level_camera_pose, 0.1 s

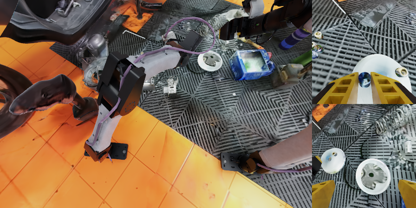R 303 369 421, -30 76 58, 95 18 25, 93. L 49 491 437, -22 63 74, 92 -13 38, 17. Camera 560, -4 95 30, 100 4 0
R576592355470576558595518525093 L512623359478563574592487538017

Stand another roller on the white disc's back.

R576592355470576558595519525093 L525612362484538591599501517011
